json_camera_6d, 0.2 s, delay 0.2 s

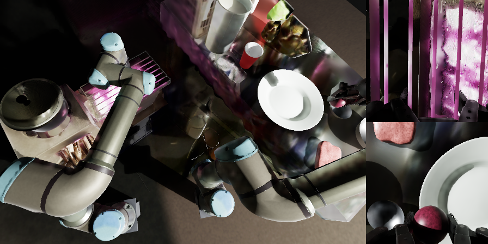R 573 -79 667, -1 19 98, -94 -34 5, 50. L -278 -176 926, -8 34 94, -63 -74 22, 68. Camera 1097, 8 -34 -94
{"right": {"position": [0.573, -0.079, 0.667], "rotation": [-0.343, 0.922, -0.181, -0.939, -0.340, 0.051], "gripper": 0.050}, "left": {"position": [-0.278, -0.176, 0.926], "rotation": [-0.773, 0.572, -0.275, -0.629, -0.745, 0.221], "gripper": 0.068}}

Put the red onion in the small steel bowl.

{"right": {"position": [0.674, -0.074, 0.697], "rotation": [-0.407, 0.896, -0.177, -0.913, -0.400, 0.076], "gripper": 0.010}, "left": {"position": [-0.307, -0.218, 1.005], "rotation": [-0.773, 0.571, -0.276, -0.629, -0.745, 0.223], "gripper": 0.028}}
